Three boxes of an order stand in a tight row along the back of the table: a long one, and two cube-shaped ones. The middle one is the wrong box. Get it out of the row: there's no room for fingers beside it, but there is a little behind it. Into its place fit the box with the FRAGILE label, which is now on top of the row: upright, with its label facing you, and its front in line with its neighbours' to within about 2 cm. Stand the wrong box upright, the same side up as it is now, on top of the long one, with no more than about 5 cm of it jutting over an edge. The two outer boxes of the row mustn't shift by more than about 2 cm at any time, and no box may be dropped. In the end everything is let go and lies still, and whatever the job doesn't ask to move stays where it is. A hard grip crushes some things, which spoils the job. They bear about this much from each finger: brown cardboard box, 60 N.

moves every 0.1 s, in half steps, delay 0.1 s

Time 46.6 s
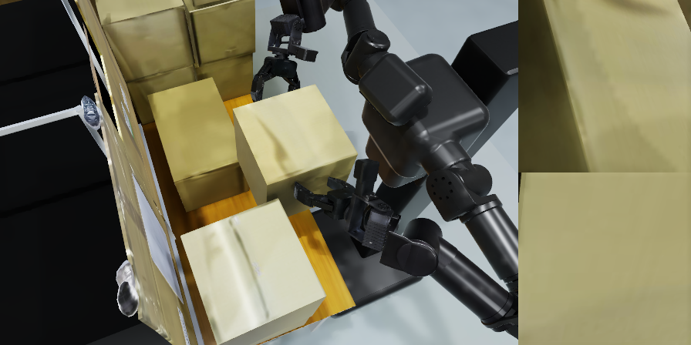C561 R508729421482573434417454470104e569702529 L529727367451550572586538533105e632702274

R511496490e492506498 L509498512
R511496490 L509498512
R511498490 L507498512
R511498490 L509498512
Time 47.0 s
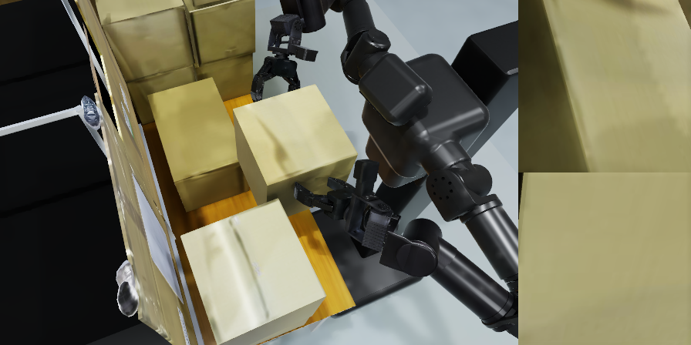C561 R508729421483573434416454470104e569703529 L529727367451550572587538533105e632702274

R511498490 L509496512
R511498490 L509496512
R511498490 L509496512
R511498490 L509496512
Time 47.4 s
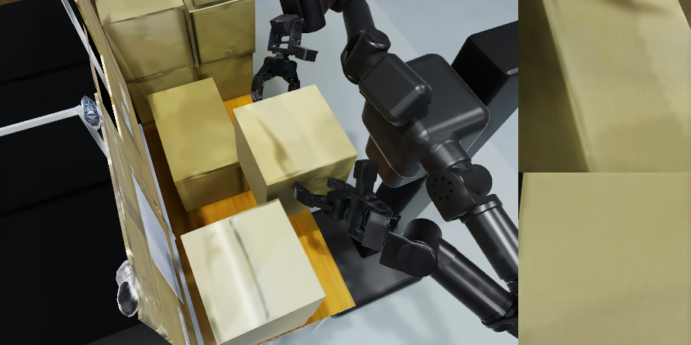C561 R508729421483573434416454470104e569703529 L529727367451550572587538533105e630706274

R501498504500498500500 L496498526500502500500
R489498520502500500500 L485498540499502498500
R461498551505506503500 L459474577501508504500
R449500568505508503500 L441474593495508505500
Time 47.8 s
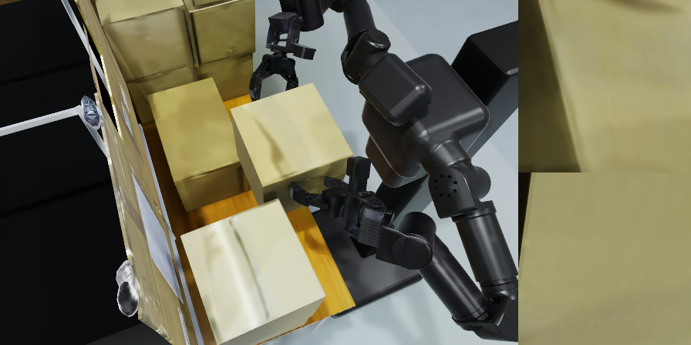C561 R504729426481575437417453470104e571703530 L524730372452554569588535533105e613718277

R438500580506510501500 L430472605493508504500
R438500580506508501500 L428472606493510504500
R431500568508508502500 L420478596493508503500
R425502556508508502500 L414486585491508502500
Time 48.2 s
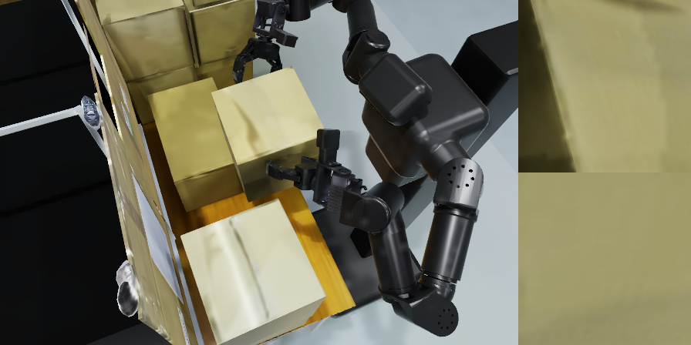C561 R491729443475578443416453474104e573703530 L510729386453558567588536530105e582723286

R416500542506506501500 L407490571492506500500
R414502535506506501500 L403492566492506500500
R411502530506506501500 L399492563492506500500
R411500529506504501500 L399492563490506500500
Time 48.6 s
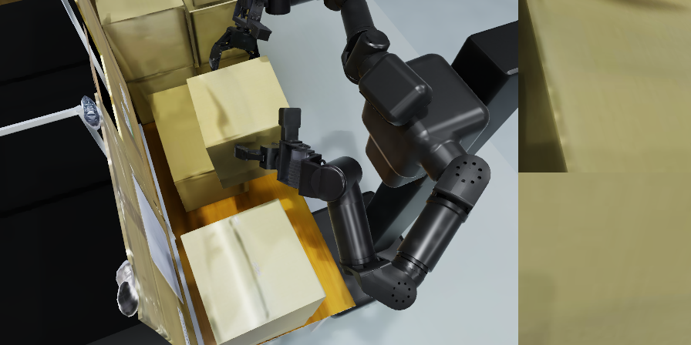C561 R470730457468581451414453479104e563700528 L486729398455564563589537526105e561714300

R409500528508504502500 L401492563490506500500
R410500526508504502500 L401490563492506500500
R410500524506504501500 L403492564492504500500
R413500523506504501500 L403494564492504500500
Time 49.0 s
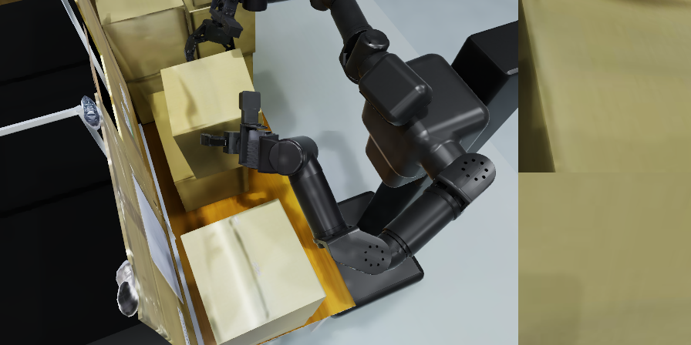C561 R452731465464583458414453481104e552698525 L467729406457569559590537523105e551706312

R429508514 L423500558494506501500
R446516504502498500500 L443508550496504501500
R473522494 L472516541
R492526482 L493520531
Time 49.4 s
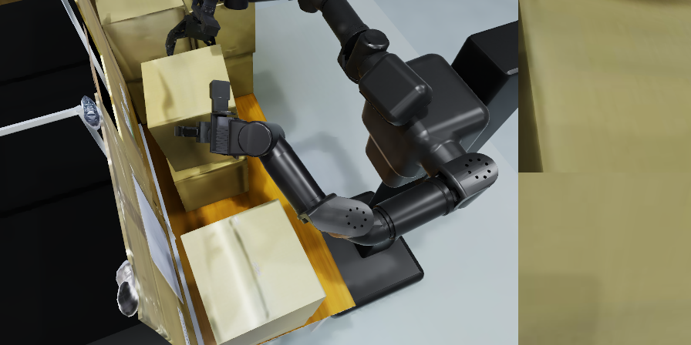C561 R437734473461585464413453483104e543697522 L450732412457572554590537521105e544700327

R504522476498494500500 L504516526504506501500
R506516473499494498500 L509510523504506501500
R508506473499492498500 L509502523
R509502471498492500500 L510498521
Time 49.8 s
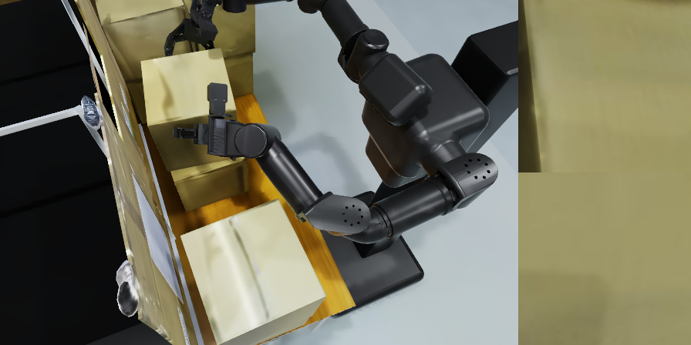C561 R436737474461585464413453484104e543697521 L450735413457572555590537521105e544702328

R509500471498492500500 L510496521
R509500471498494500500 L510496521
R508500473498494500500 L508494520
R508498473498492500500 L510494521
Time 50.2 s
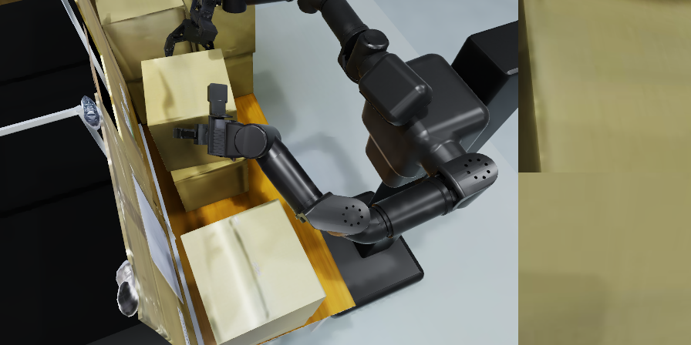C561 R436737474461585464413454484104e543697521 L450736413457572555590537521105e544702328

R508498473498492500500 L510494521
R508498473496492499500 L510494521
R506498485496492499500 L510494509
R503498497498494500500 L513494497
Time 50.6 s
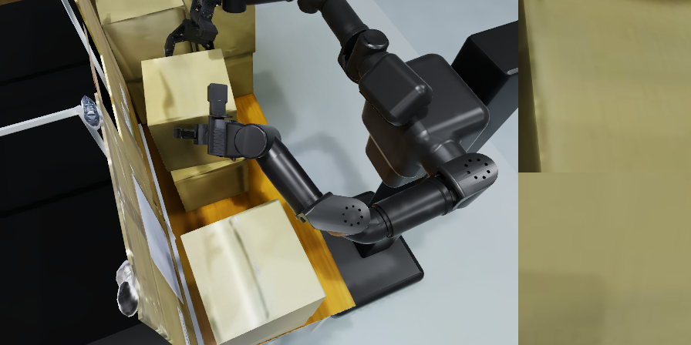C561 R437737474462585463413453483104e543697521 L450736413457572555590538521105e544702328

R512490519498494500500 L521484470
R521480540 L523474444
R552458551494498499500 L525454420500496500500
R581440541492496500500 L531434413
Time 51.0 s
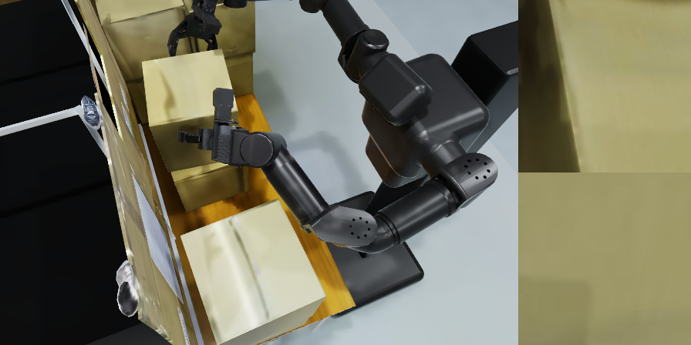C561 R443734479466585460413455480103e548698523 L455731404459572556591537520104e548701318

R593426524491494502500 L535420412501496502500
R599422507492494500500 L536420408
R584422474492494500500 L536426406500496502500
R570422447492492500500 L537430404500494502500
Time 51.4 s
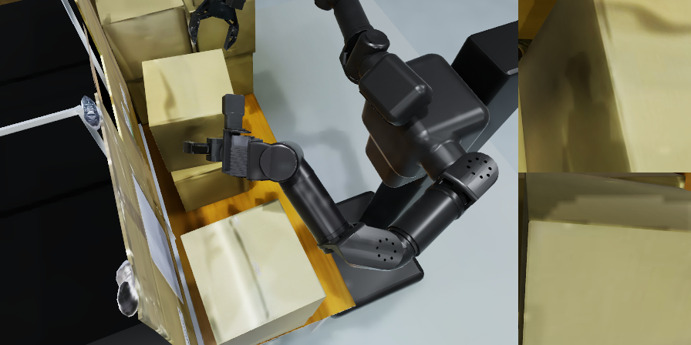C561 R462720481469583453413456479103e558699527 L463717387458572556590537521104e555695305

R549430413492490500500 L539440396
R533436393492492500500 L542446391501496502500
R519446375494490501500 L541456384502494500500
R510450371494490501500 L544462383e563506443
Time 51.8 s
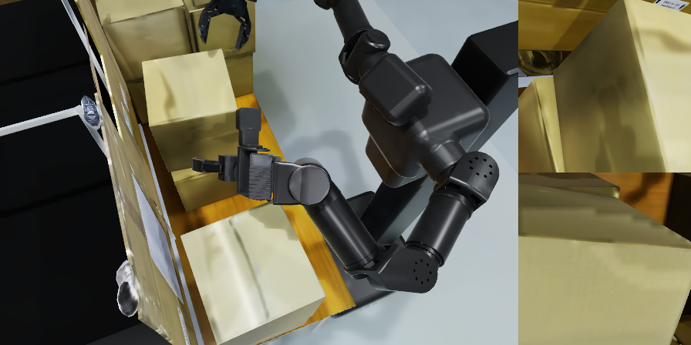C561 R470708460473580447413456477103e555697526 L472706366457571555590537523104e567692293

R502456369492490498500 L544468381500494502500e566514448
R498458366492490500500 L544478381501494502500
R496462366492490500500 L546486381502494500500
R498466366492490498500 L545488377500494500500
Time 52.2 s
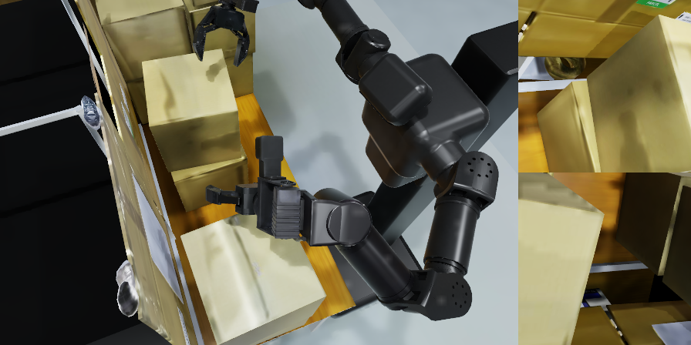C561 R469701437477578441414456475103e542693520 L480701346455571554589538525104e578693284

R496472366492492498500 L545490377500494500500
R496476366492492498500 L544492375500492500500
R500484367492490498500 L544496375502492499500e559522477
R500492367492492498500 L544498375502494500500e554524482
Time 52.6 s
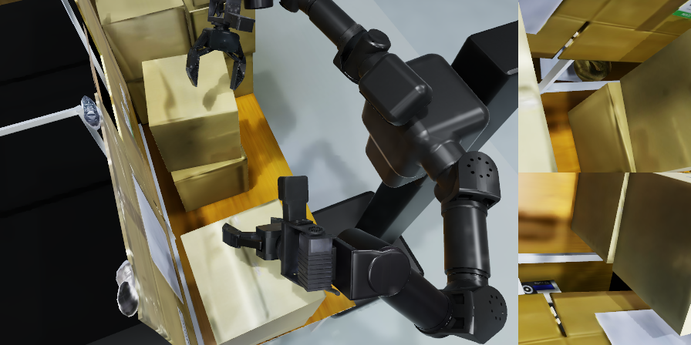C561 R468697409482575436414456473103e527687509 L490699322453571552589538527104e592695277

R502508367493492496500 L543506377
R508520368493490496500 L543510377500494498500
R511538375493492496500e458496435 L543514377500492498500
R514554378493492496500e463504438 L543518379502492500500
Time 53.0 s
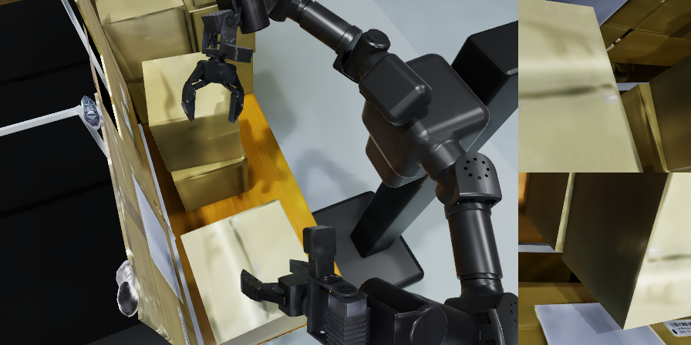C561 R469698382487570430415456471103e516685494 L499699298453571552588538528104e602698274

R518570389493492496500 L539538386502492499500
R522580396493492494500 L535554395502494499500
R524590405495492495500 L522580423
R525592409493492494500 L511600445502494499500
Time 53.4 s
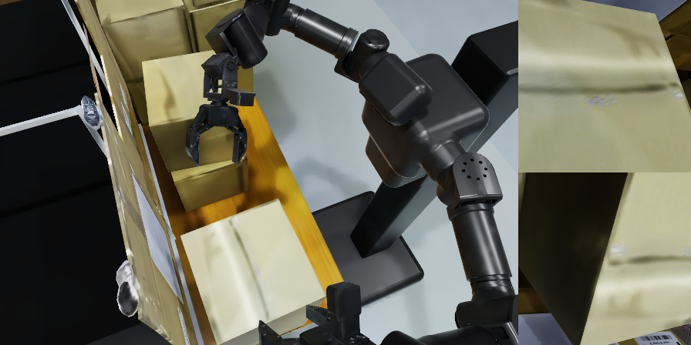C561 R472714357493566425416455469103e508690481 L506708275450570550586539532104e610701273

R526594416493492494500 L500616473501494496500
R525596420495492495500 L496622491501496494500
R520572439497494495500 L495596505
R513550460497496495500 L497568503501498496500
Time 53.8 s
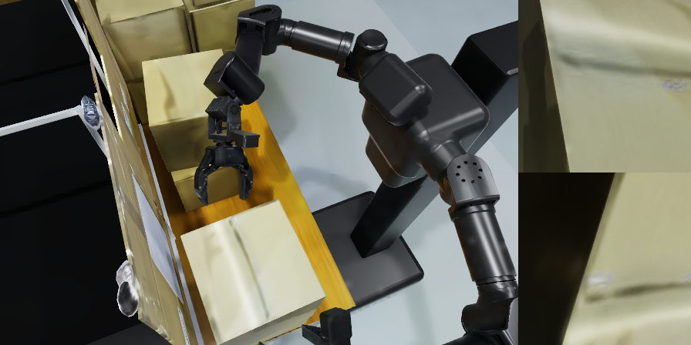C561 R477731341499563422417456466103e505697473 L504729272450571549586538534104e613705273

R502520482 L500530502
R501510496 L504512501
hold
hold
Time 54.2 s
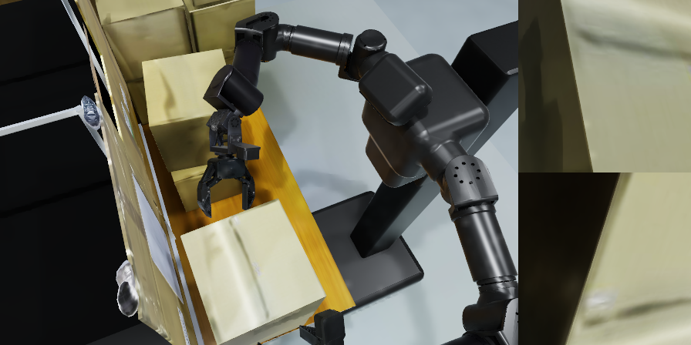C561 R477734339500562422416457466103e504700470 L504733272450571549586537535104e614706273

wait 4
R501498494 L499500506
R505498487 L494500515
R510498474 L491502529
R512498466 L487504538502500500500
R513498470 L490504535
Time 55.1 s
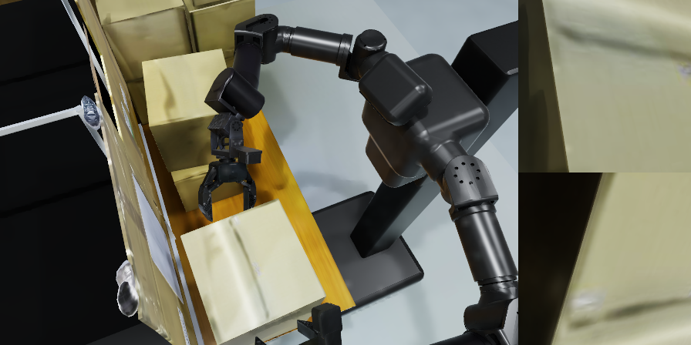C561 R479734335500562422416457466103e503700468 L503733276449571549586538535104e615706273

R510498476 L494506527
R506494485 L495500519
R509488488 L497494520
R512474493 L501480521
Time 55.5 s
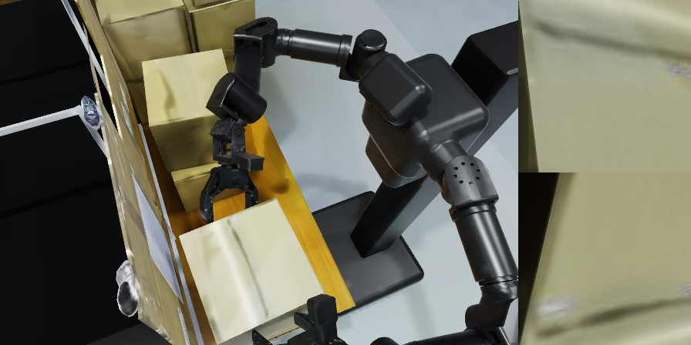C561 R479734332499563422416457467104e503699464 L501733279448571548585537537105e615706273

R515458495 L503466523
R518454494 L500462525
R516460493 L500468525
R516474491 L499480522501506502500
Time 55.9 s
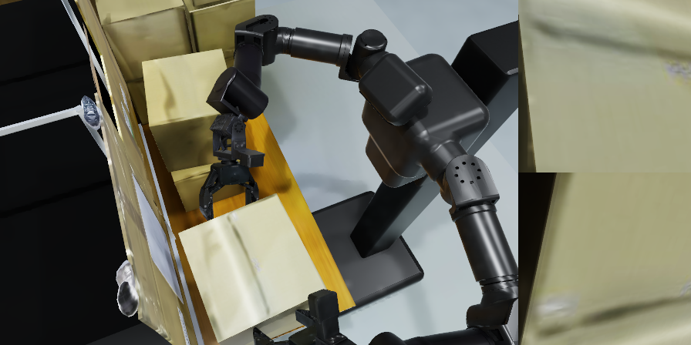C561 R480730333498563423416458467104e503698464 L502728280449572547585537537105e616705273

R515480489 L499488522501506502500
R515484489 L497492522501506502500
R515484489 L497492522
R515484489 L497492522
R515484489 L497492522
R515484489 L497492522
R515484489 L497492522
R515484489 L497492520
R515484489 L497492520
R515484489 L497492522
R515484489 L497492520
R521484507 L503492538504506501500
R527484525500498502500 L508492555505506503500
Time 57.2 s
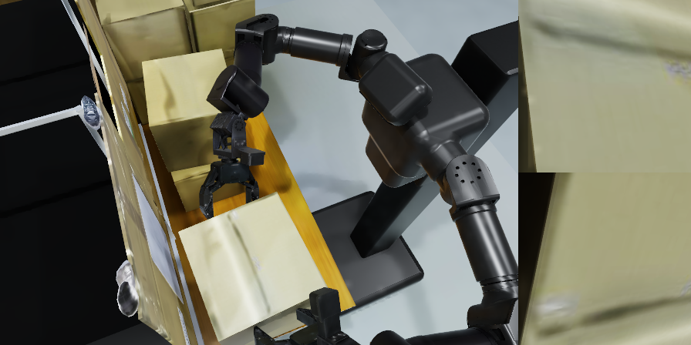C561 R480729335498563423416458467104e504697467 L503727282448571548585537537105e618704273

R538486556 L519494587507508504500
R549484579501498504500 L532498610509510504500
R554484595501498504500 L537496624511512505500
R555484597501498504500 L541500625510512502500
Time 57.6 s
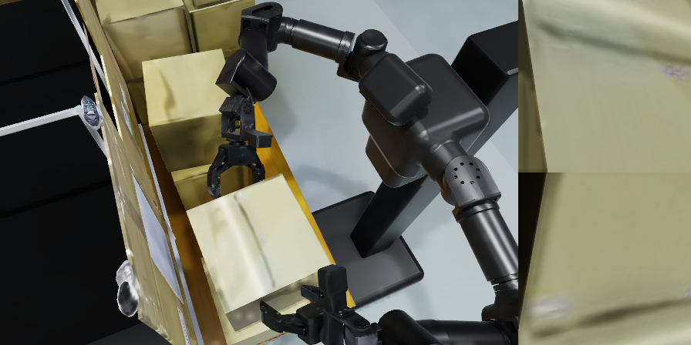C561 R484729349496566425415458468104e507696479 L507727296448567552585537537105e624702273

R555486599501500504500 L540498626509512504500
R552486601503500505500 L540498626511510505500
R552486601 L543500625512510503500
R553488599501498504500 L543500625510512502500
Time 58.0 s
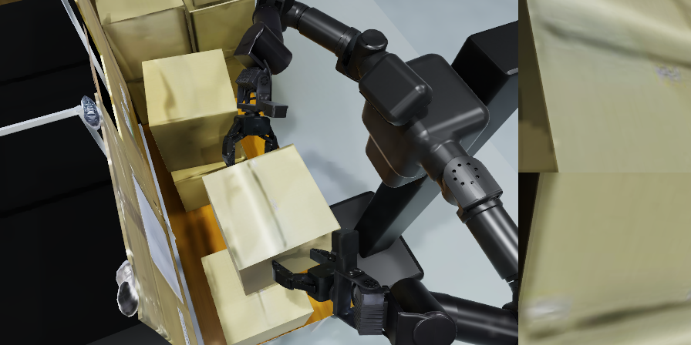C561 R494729374493568427415457469104e520695501 L515726321448561560586537536105e633699274

R551490600503500503500 L543498625509512504500
R551490600503500503500 L543496623511510505500
R551490600503500505500 L545496623511510505500
R550492602503500505500 L545498623511510505500
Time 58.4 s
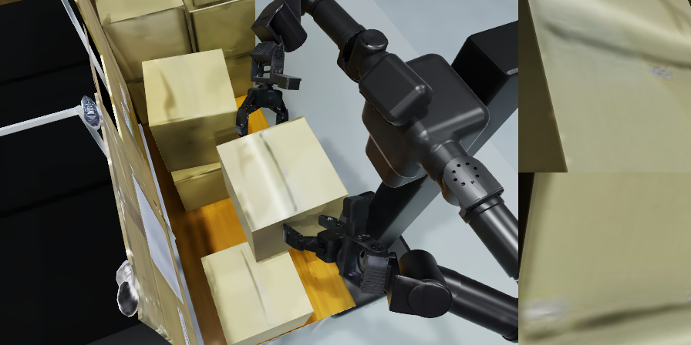C561 R502728397490571430415458469104e540695518 L522726344449555566586537535105e636698275

R547494599503500505500 L544496619509510504500
R545496597503500503500 L543494617509510504500
R535496572 L532492592507510504500
R524496547 L524492565505508503500
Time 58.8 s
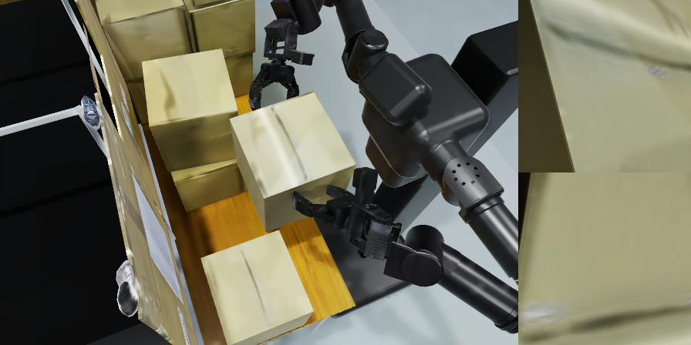C561 R508728415488573432415457469104e562696528 L528726362451551570586537534105e636698275

R514498518 L514492536503506503500
R510500500e506512501 L508494518
R508498494e496510499 L506494512
R508498494 L506494512
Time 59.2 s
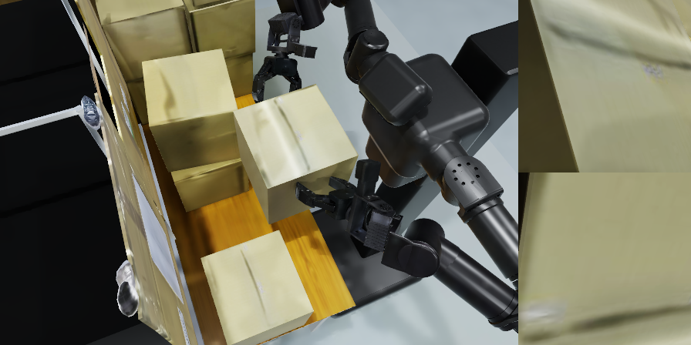C561 R510728420487573432415457469104e570698529 L530726367451549572587537534105e634699275

R508498494 L506494512
R508498494 L506494512
R508498494 L506494512
R508498494 L506494512
R507502489 L504500509
R506508485 L503504507
R506530481 L503528505
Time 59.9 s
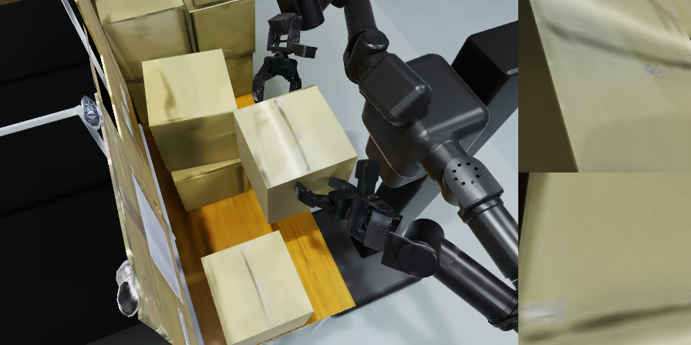C561 R510728420487572432415456470104e570698529 L530726367451549572587537533105e634699275

R509550479 L503546503499502498500
R515578481 L506578508497500495500
R518596484 L507594512495500497500
R524610487497496493500 L514606520496500493500
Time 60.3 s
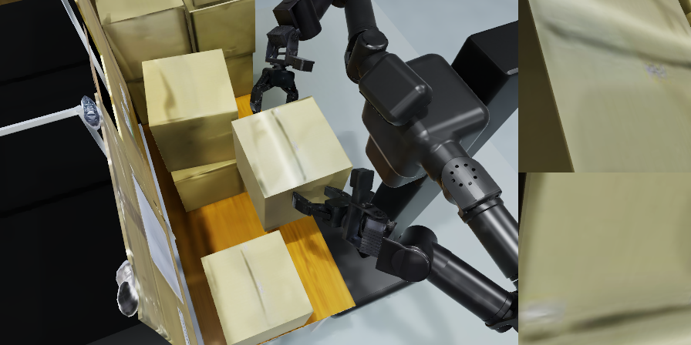C561 R508742418485572433416455470104e569698529 L528741364449553568586539534105e633702275

R526612487497496493500 L513608522496500493500
R527612488496496493500 L513608524496502493500
R526610486496494493500 L511606523495502495500
R528610484496494491500 L513606526495500495500
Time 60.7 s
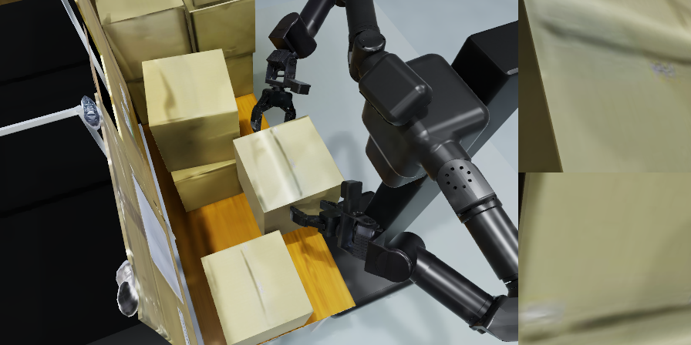C561 R508765418485572432416454470104e567698529 L528764364449559562586539533105e629708274

R529608482496494493500 L513606526496500493500
R529602482496494493500 L512600527497502493500
R529598480496494493500 L512594527497502495500
R528574478495494495500 L510572527e487556511
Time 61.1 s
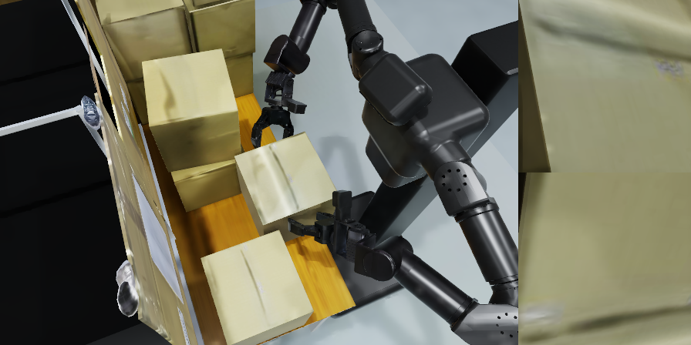C561 R508787418486572432416455470104e559700527 L528786364449566556586538533105e625717275

R527552480495494495500 L509548531502504499500e493548513
R523530479493492496500 L510532529506502499500
R524520477493494496500 L508520529506504499500
R522508476495494497500 L504510526506504501500
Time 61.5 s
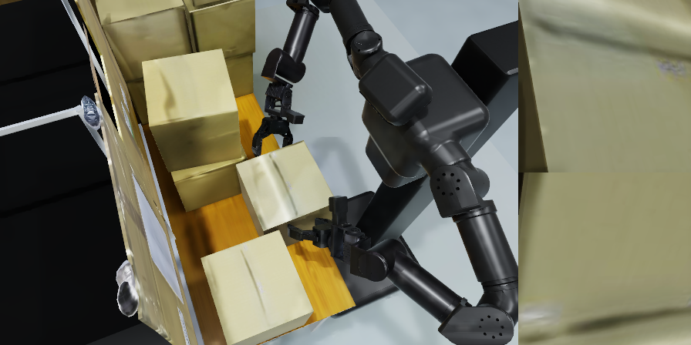C561 R508797418486572432415456470104e553703526 L529795364450567555586538533105e624723276

R524502477495494497500 L506506526506504501500
R522496476495494497500 L506498526506504501500
R522490474495494497500 L505492524504504501500
R520488474494494499500 L503490523504504501500
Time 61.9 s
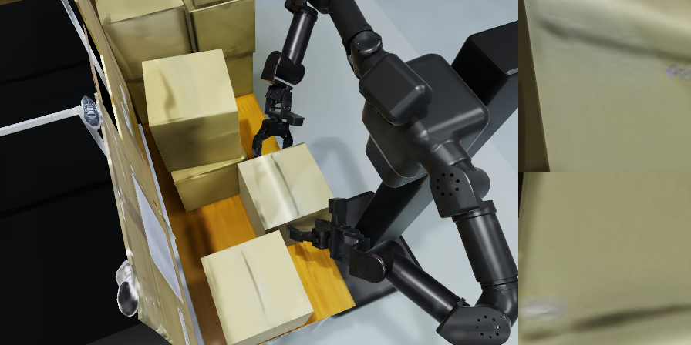C561 R509799418487572432415456470104e552703525 L529797364450567555586538533105e623724277

R520488474494494499500 L503490523506504501500
R520488474495494497500 L503490523506504501500
R522488474495494497500 L503490523504504501500
R522488474494494499500 L503490523
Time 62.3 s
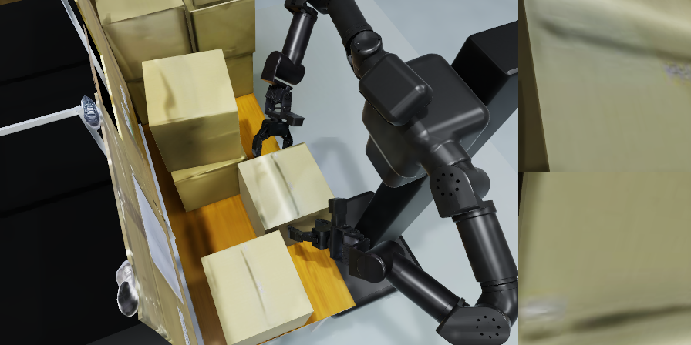C561 R509799418487573433415456470104e551703525 L529797364450567555587538533105e623724277

R522488474492494498500 L503490523506504501500
R522488474493494496500 L503490523506504501500
R522488476495494497500 L503490523506504501500
R522488474495494497500 L503490523
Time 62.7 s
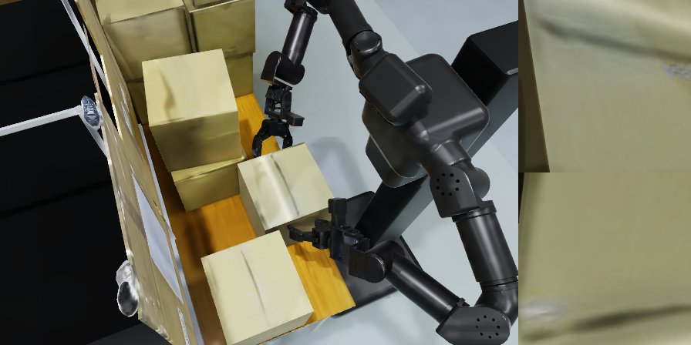C561 R509799418487572432415456470104e551703525 L529797364450567555587537533105e623724277

R522488474495494497500 L503490523
R517488488494494499500 L508490510
R512488501494494499500 L513490499
R512492527493500494500 L524488475
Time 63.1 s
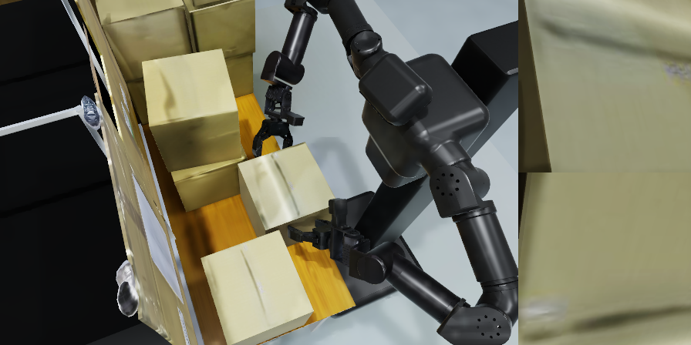C561 R510798418489571431416456469104e554703526 L530796364450565557587537533105e625721276

R508500555494508490500 L532490452
R530512573490522479500 L544490443
R555520574486532472500 L554484447
R573526575483536465500 L553482459
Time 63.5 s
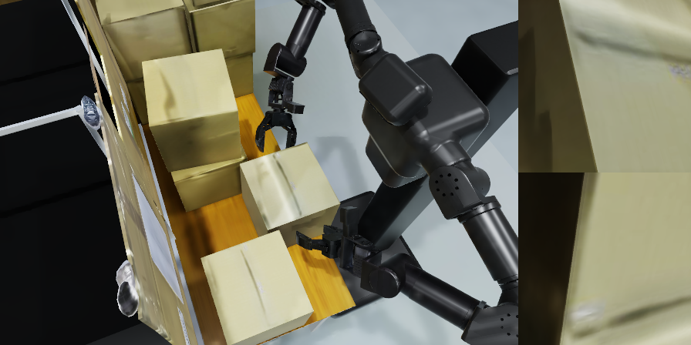C561 R516798429488566426408465484103e562699528 L538792356450564559587538532104e633712276

R579526574484538463500 L549484464
R581528574484538463500 L532490479
R584528571484538463500 L515498487
R588532564484536463500 L507500497
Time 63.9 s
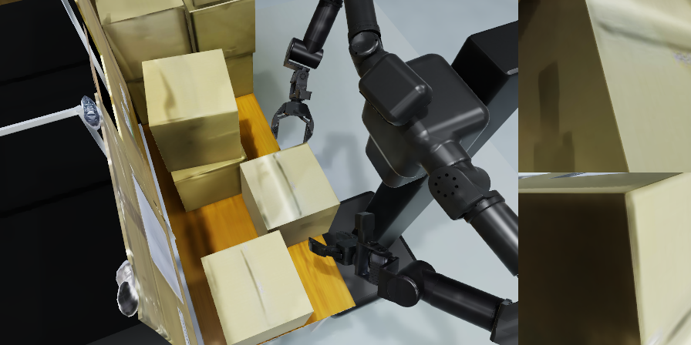C561 R531801443483558421402489513103e571696530 L544790351451565558587537532104e639703276

R594532555483536465500
R590534527483534465500e504522501
R584534501483532465500e486538499
R559526467484528472500
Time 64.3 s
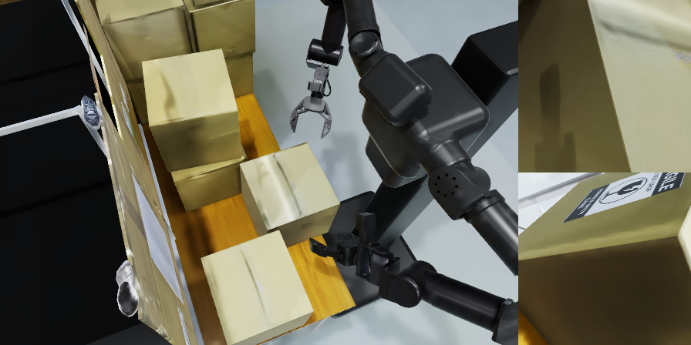C561 R546806449476554419407512536103e572698530 L545790351451565558587537532104e640702276

R547522447486524472500
R532516434486524474500
R520508449490512483500
R506506438488518483500
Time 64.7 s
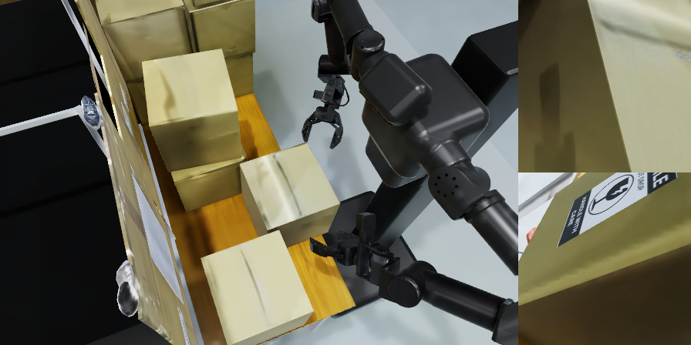C561 R555811439471551419420533550103e569710528 L545790351451565558587537532104e640702276

R500508414483530476500
R498504393478538470500
R493502388476540470500
R493504388477538468500
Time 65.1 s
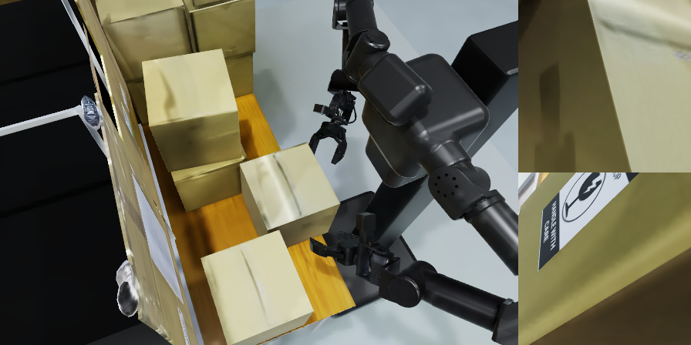C561 R556814421462549422443554562103e588720525 L545790351451565558587537532104e640702276

R495504390477538468500
R492502391478536470500
R497502415483528477500
R496498439487518485500e554538453
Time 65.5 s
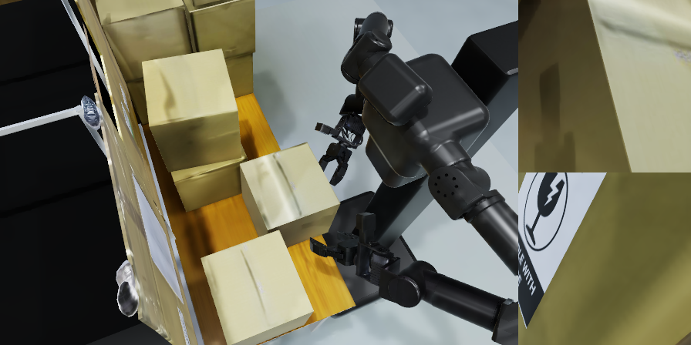C561 R556816401453547425472572563103e605733516 L545790351451565558587537532104e640702276

R499502471494508492500
R496498491
R496500501
hold
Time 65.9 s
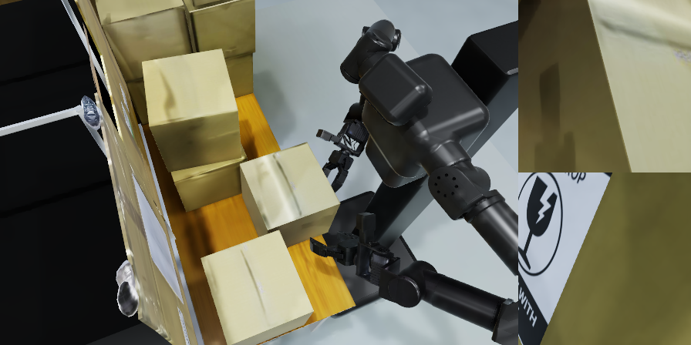C561 R556816398452547426477575562103e610737512 L545790351451565558587537532104e640702276

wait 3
R490500498
R485502494
R466502488502500500500
R450502484
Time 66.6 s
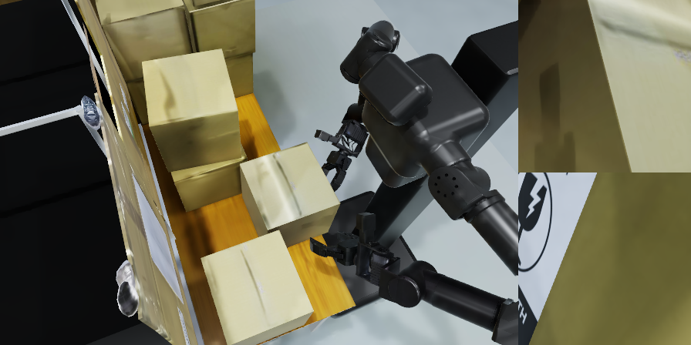C561 R553817397453548426478574563103e608739511 L545790351451565558587537532104e640702276

R426496474499502504500
R410494471
R393492465
R388488461
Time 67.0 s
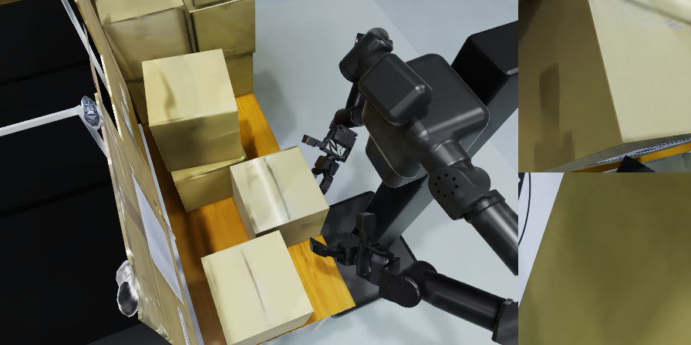C561 R538818392453549427478574563103e602747508 L545790351451565558587537532104e640702276

R386488461e460558460
R388490461e460558454
R385492465
R385492465
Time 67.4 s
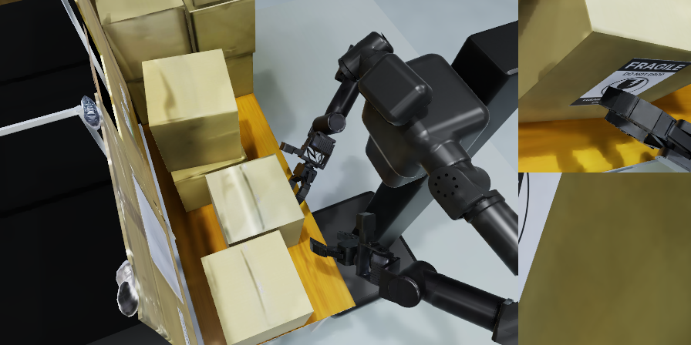C561 R517818384452548426478575563103e593757500 L545790351451565558587537532104e640702276

R401492469
R416490472
R447494481
R467494490
